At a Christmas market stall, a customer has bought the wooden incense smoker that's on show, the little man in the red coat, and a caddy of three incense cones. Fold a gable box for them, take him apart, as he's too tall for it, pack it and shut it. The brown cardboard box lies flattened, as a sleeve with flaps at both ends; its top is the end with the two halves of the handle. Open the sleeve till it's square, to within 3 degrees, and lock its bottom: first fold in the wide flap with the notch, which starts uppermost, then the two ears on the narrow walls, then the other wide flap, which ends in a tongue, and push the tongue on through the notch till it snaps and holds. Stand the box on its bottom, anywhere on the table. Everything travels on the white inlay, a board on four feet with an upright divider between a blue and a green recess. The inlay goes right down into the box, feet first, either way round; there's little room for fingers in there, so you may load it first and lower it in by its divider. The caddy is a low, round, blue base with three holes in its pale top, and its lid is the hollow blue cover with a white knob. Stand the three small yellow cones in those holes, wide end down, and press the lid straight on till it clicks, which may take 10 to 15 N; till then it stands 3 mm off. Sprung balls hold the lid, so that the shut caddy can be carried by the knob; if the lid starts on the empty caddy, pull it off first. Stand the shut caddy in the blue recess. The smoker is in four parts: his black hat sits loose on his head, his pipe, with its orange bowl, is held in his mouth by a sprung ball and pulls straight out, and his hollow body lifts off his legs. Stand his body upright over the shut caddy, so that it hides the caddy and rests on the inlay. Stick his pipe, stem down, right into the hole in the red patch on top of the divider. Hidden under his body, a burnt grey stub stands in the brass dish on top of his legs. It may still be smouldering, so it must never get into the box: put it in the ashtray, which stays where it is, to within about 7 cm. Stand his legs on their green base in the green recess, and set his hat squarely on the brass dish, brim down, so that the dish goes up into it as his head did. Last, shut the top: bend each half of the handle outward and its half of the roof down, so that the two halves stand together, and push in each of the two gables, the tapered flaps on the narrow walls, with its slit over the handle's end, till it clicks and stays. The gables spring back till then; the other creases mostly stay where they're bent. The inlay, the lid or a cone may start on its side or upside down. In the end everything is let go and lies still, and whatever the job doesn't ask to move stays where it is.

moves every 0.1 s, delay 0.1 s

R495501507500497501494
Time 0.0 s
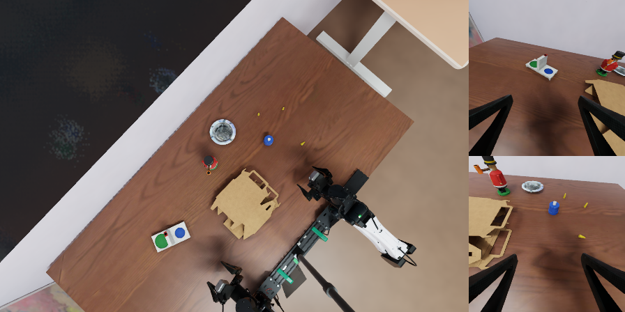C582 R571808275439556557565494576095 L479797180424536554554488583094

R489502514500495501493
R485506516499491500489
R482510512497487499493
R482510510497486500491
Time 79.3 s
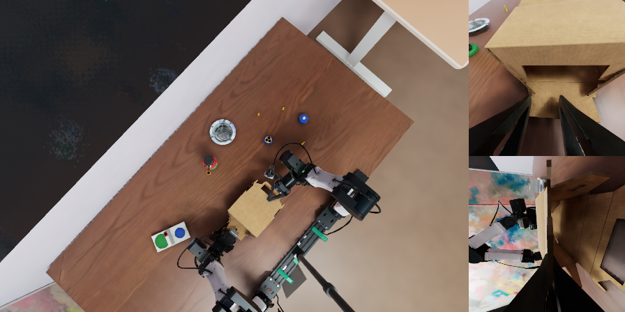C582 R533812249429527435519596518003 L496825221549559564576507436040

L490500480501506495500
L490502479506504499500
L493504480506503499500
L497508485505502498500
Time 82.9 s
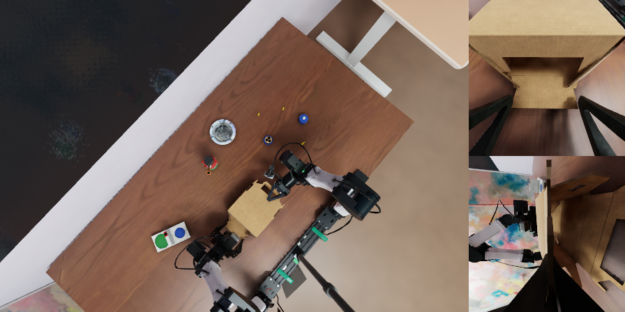C582 R532812250429527435519596518003 L498827216554562557573500432094

L508498512498499504500
L508497513498500504500
L508496514499500504495
L508495515500500504495
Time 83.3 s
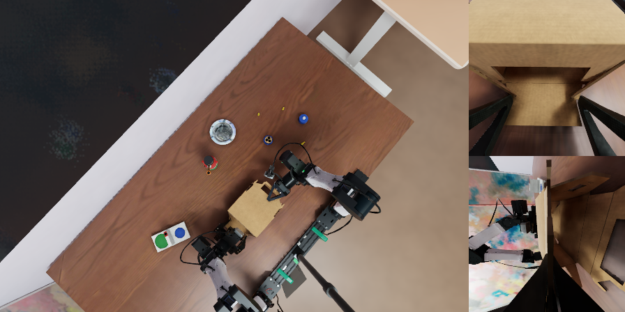C582 R532812250429527435519596518003 L502828220553564556573499432093

L509494515500499504495
L510494515500500503500
L510493515500500503500
L510493516501500503500
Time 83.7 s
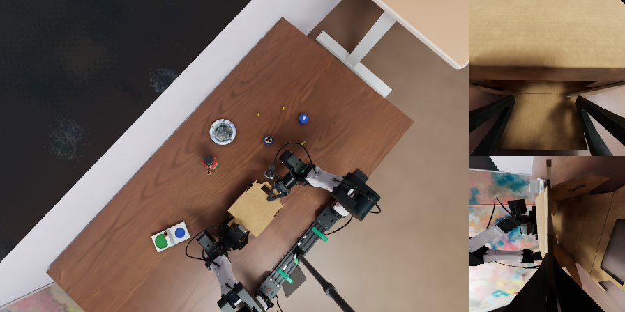C582 R532812250429527435519596518003 L505828224552565555573499432088

L506493512501500503500
L503493508501499503500
L493491497502500504500
L486490489503501504500
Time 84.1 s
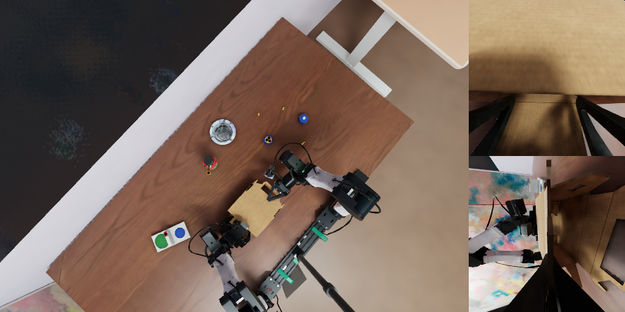C582 R532812250429527435519596518003 L507829226552565555574498433088

L479488483504501505500
L472486484507502507500
L469486485510503507489
L466486487513504506489
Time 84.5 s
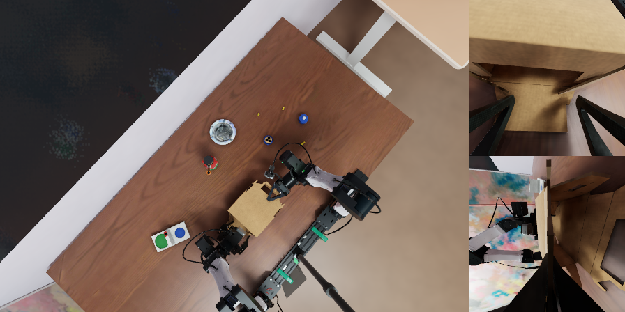C582 R532812250429527435519596518003 L504829217554565553575491435085

L466488488515504505480
L471493489515505505485
L476494493514505506493
L482499499513505506488
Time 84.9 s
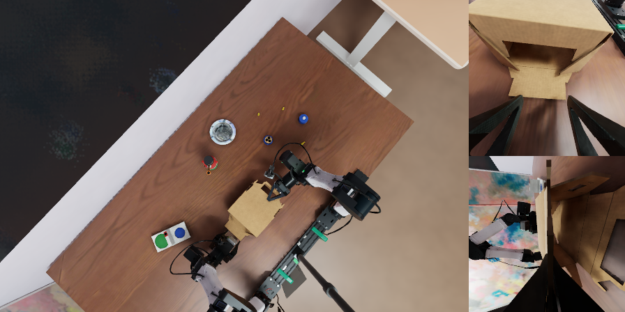C582 R532812250429527435519596518003 L496827210556560558576492435063

L486503502511505506488
L490504503508504505494
L491504504507503505488
L491503506506502505489
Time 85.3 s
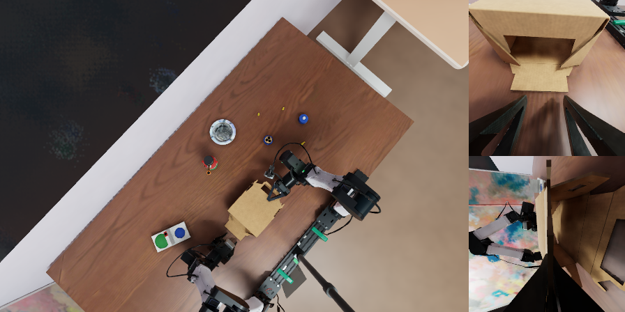C582 R532812250429527435519596518003 L495829209558556560574496433049

L491505506506501505495
L491505506505501504500
L493505505504501503500
L493503504504501504500
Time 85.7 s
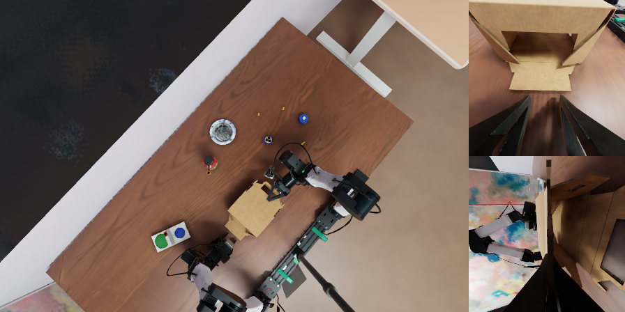C582 R532812250429527435519596518003 L495831210558554561574497432041

L492501504503501505500
L493501503502501505500
L494501502502501504500
L494501502502501504500
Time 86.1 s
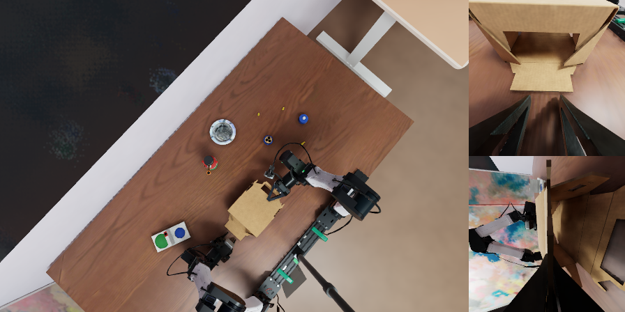C582 R532812250429527435519596518003 L494831210558553562574498433041

L494501502502502504500
L495501501501501504500
L495501501501501503500
L496500501
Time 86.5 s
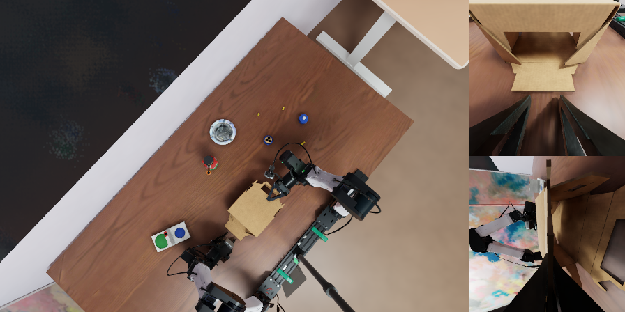C582 R532812250429527435519596518003 L494831210557553563573500432041

L496500500
L497500500
hold
hold
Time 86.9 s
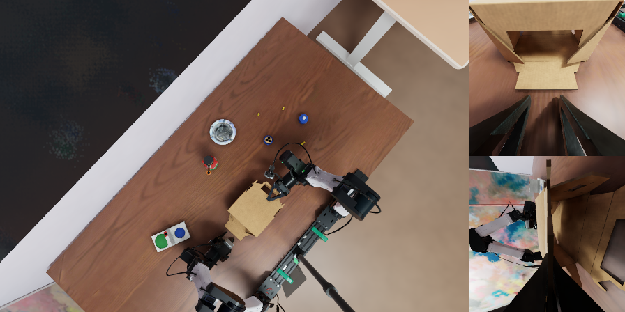C582 R532812250429527435519596518003 L493831211557554563573502432041

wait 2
R500501500
R500502500
R500502500
R501502501
R502502502
R503502502
R503502503
R503503504
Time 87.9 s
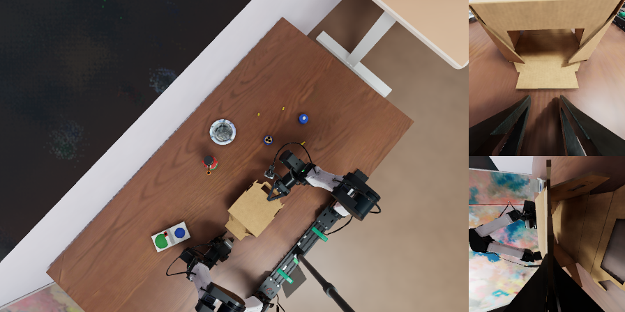C582 R533812250429527435520596519003 L493831211556554562573503432041

R503503504
R504503504
R504503505
R503503504
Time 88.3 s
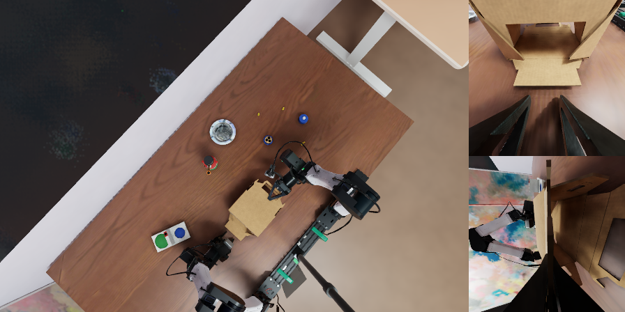C582 R534812251429527435520596519003 L493831211556554562573503432041

R502503503
R501503502
R501503502
R501503502
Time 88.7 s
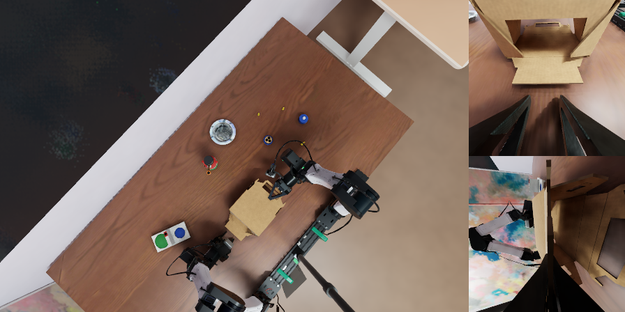C582 R534812251429527435519596519003 L493831211556554562573503432041

R501502502
R500502502
hold
hold
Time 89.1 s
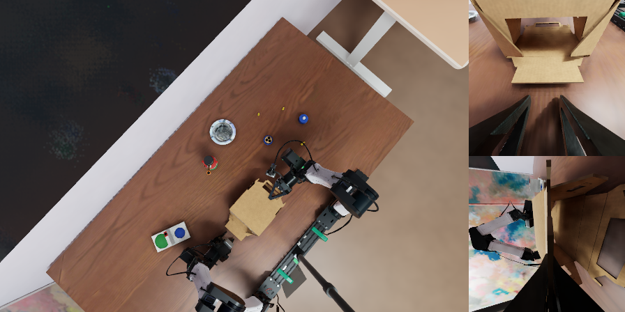C582 R534812251429526434518597518003 L493831211556554562573503432041

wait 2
L503500502
L505500504
L507500506
L509500505
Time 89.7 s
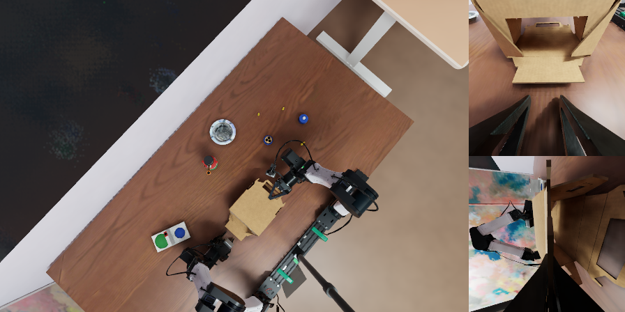C582 R534812251429526434518597518003 L492831211556554563573503432041

L512500505
L515500505
L516500505
L514500502497501499500
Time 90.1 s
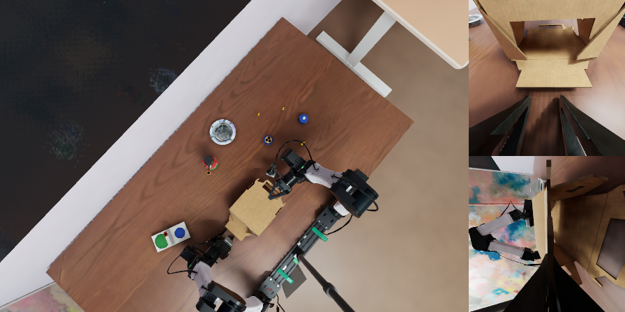C582 R534812251429526434518597518003 L493831214555552565574504433041

R499500498 L512499500497501499500
R497499495 L511499499497501500500
R497499495 L511499499497501501500
R500499492 L511499499497501501500
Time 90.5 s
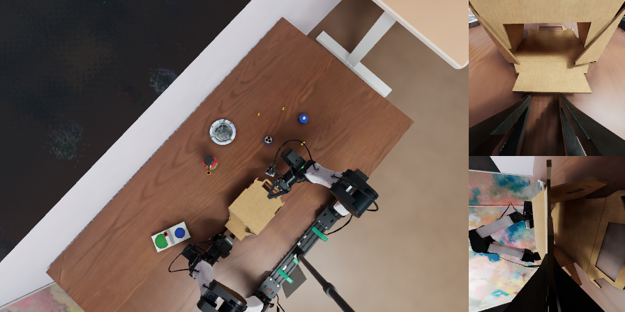C582 R533812252428526435519597518003 L494831215556552565574503433041

R501499490 L510499499497501501500
R501499489 L509497500
R501499488 L510496500
R502499489 L510493501
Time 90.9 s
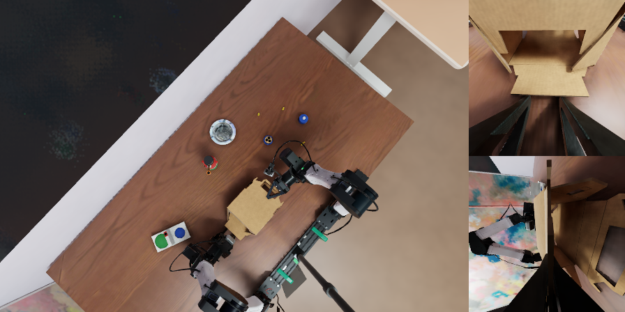C582 R532812252428526436519597518003 L495831215556553564574502433041

R503499490 L510491502
R504499491 L510489504
R504499491 L511488504
R504499491 L511489504
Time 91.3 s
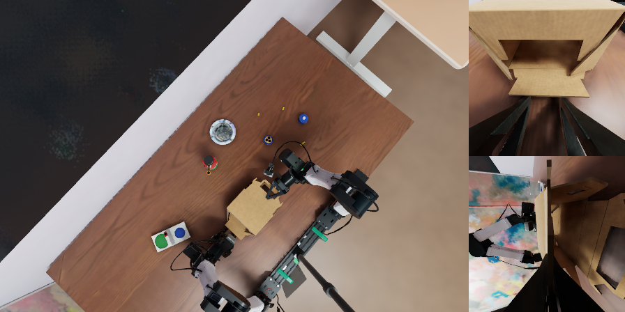C582 R531812252428526436519596518003 L495830215556554563574502433041

R504499491 L512489505
R503499492 L514489506
R502499494 L514488507
R501500496 L514488508502501498500
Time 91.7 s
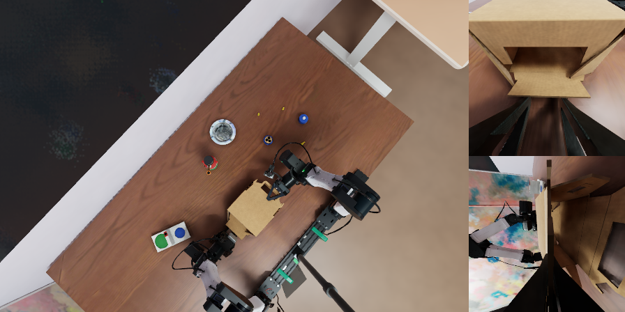C582 R532812250428527436519596519003 L496829216555556562574502433041

R500500497 L515488508503501497500
R500500498 L516488509503501497500
L515487507503500497500
L514487507503500497500
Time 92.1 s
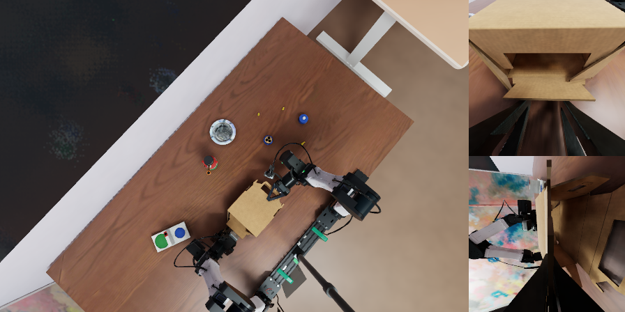C582 R532812250428527435519596519003 L498829218555556562574502432041

L514487507504500496500
L516487509504501496500
L515488507504501496500
L513488505503501497500
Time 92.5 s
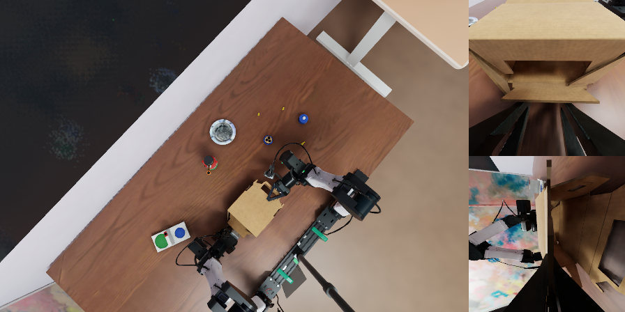C582 R532812250428527435519596519003 L499828220556554563574502433041

L511489503503500497500
L510489503503501498500
L510490502503501498500
L510490502503501498500
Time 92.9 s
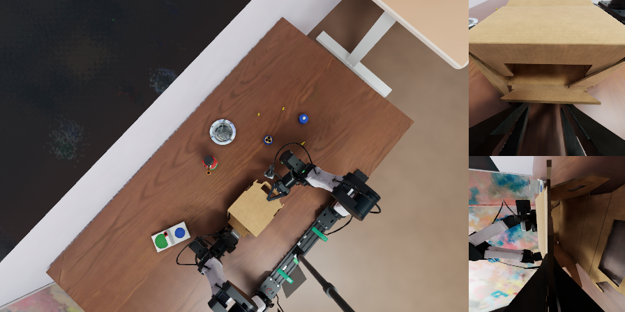C582 R532812250428527435519596519003 L500827221556554563574501433041

L508492502
L505494501
L503496501
L502498500
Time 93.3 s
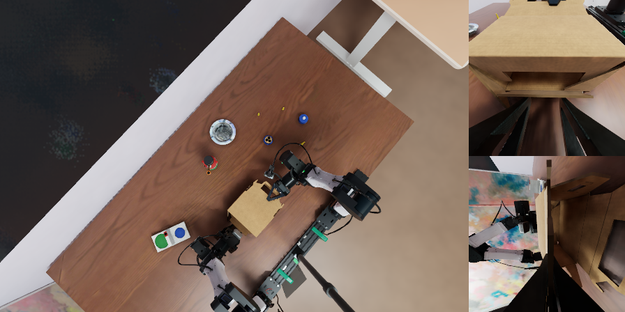C582 R532812250428527435519596519003 L502825221557552564574502433041

hold
hold
hold
hold
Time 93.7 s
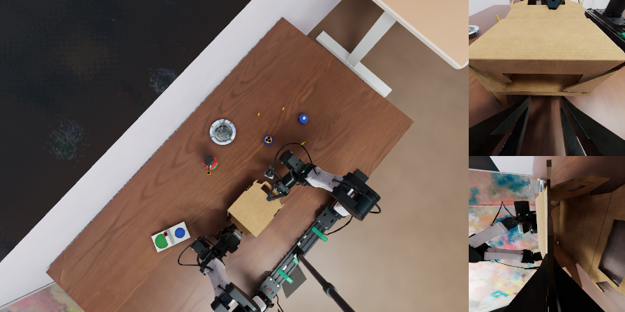C582 R532812250428527435519596519003 L502825221557551564574502433041

L503498505
L507496510501501500500
L510496513
L510498513
L511499513
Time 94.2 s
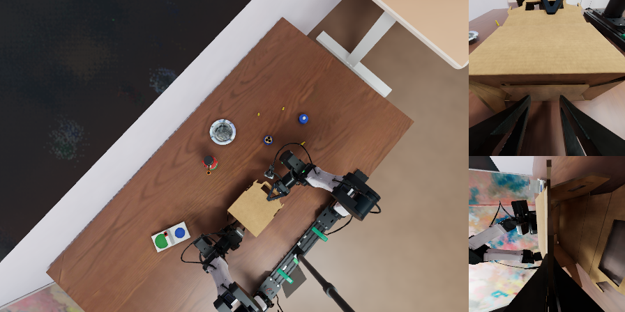C582 R532812250428527435519596519003 L505824224558550564573504431041

L512500514
L512500515
L511501512497499498500
L507503506496498498500
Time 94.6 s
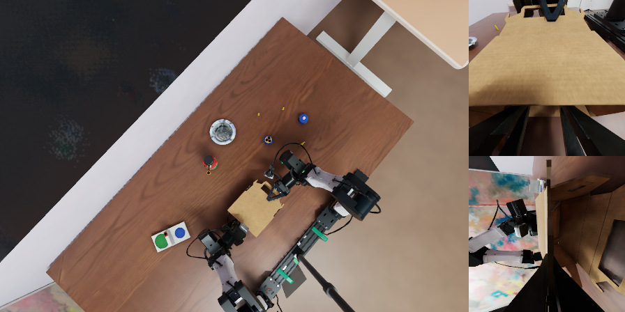C582 R532812250428527435519596519003 L509823229558549565572505431041

L503503503497498499500
L497503497
L493503492
L483503481
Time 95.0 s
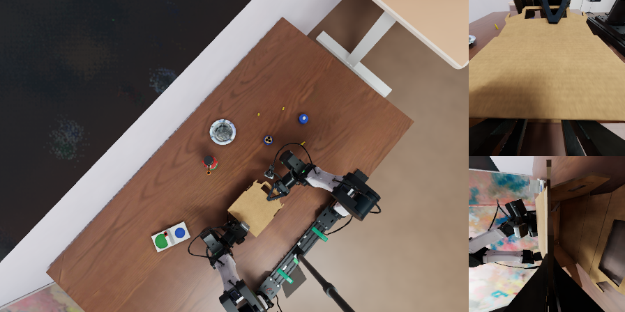C582 R532812250428527435519596519003 L510823230559549565573502432041

L472503474
L469501483504501506500
L465500486507502509475
L468502483505503508475
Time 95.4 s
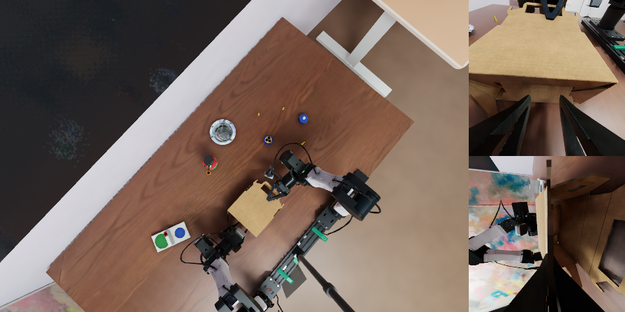C582 R532812250428527435519596519003 L506822222560548563574495433035

L468505480504502508488
L471505484505503509500
L476507487504503508500
L478508488503503508484
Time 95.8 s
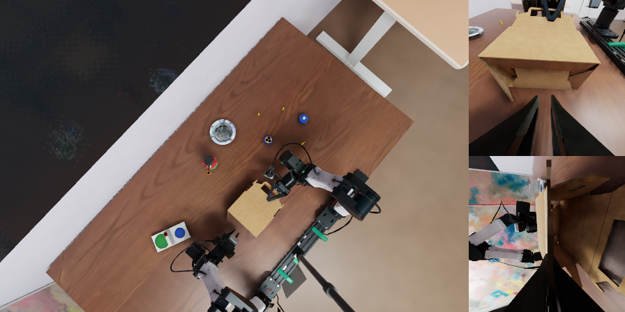C582 R532812250429527435519596519003 L499821216560547564574497433017

L481508489501502506484
L482509490500502506500
L483510490499502505500
L484510489499502505500
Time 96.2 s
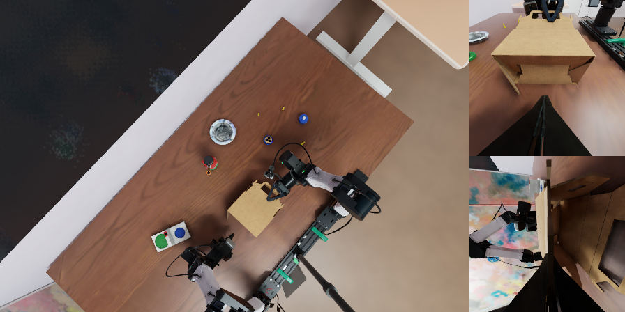C582 R532812249429527435519596519003 L496820214560546566574501432000

L484510489498501505500
L485511488498501505500
L487511490497502504500
L489512492497502503500
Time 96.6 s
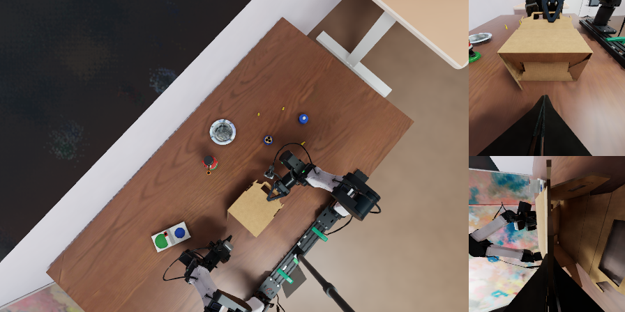C582 R532812249429527435519596519003 L494819212559546566574502433000

L491512494497502504500
L491512494496501503500
L492511494496501503500
L491511494496501503500
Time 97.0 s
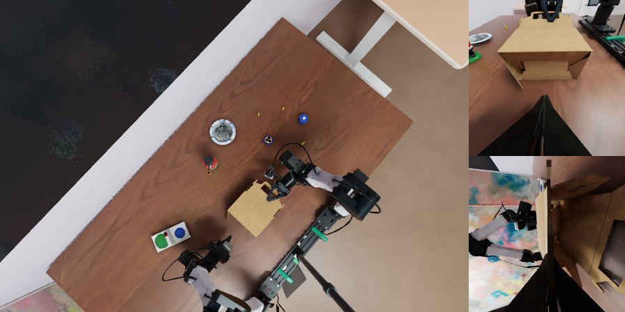C582 R532812249429527435519596519003 L493819211559546566573503432000

L493509495497501502500
L496506496
L499503498
hold
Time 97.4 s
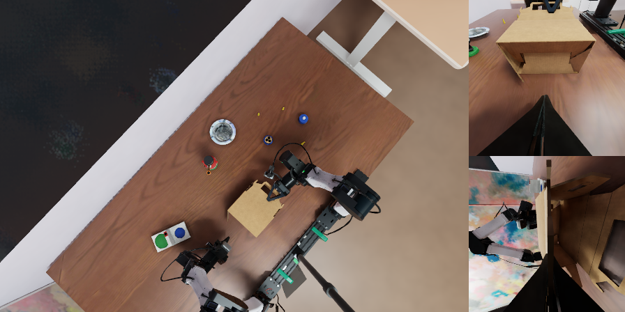C582 R532812249429527435519596519003 L492822210559549564573503431000

hold
hold
hold
L498500504501499499514
L496499508502499498507
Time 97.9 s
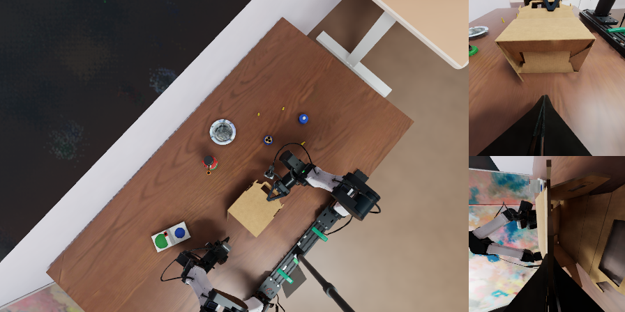C582 R532812249429527435519596519003 L491822210559550564572503431002

L491498519505498496514
L487496529507497493509
L485494538510496491522
L486492544511495489516
